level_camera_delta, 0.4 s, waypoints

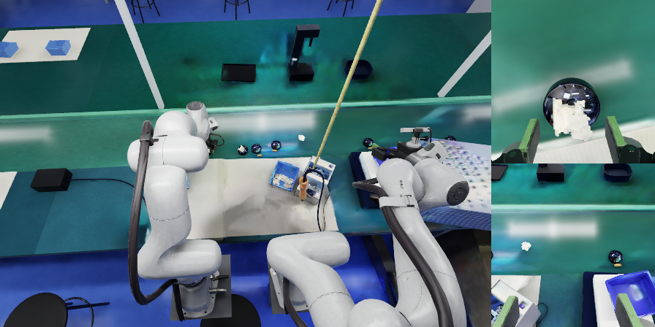R 520 786 561, -6 55 83, 100 0 7, 86. L -212 1149 784, 0 100 0, 98 0 -19, 62. Camera 1176, 0 85 52, 100 0 0

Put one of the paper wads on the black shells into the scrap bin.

L500502503500499500501
